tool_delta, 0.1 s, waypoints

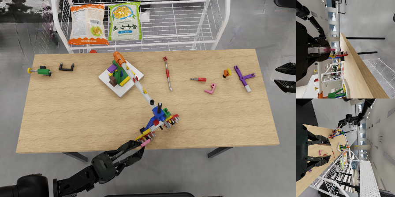R 402 606 329, -92 24 30, 31 0 95, 37. L -23 746 134, 80 29 52, -53 -4 84, 7. Camera 846, 0 92 38, 100 0 0

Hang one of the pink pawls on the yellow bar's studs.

R500500500500500500501 L500506500500500500493
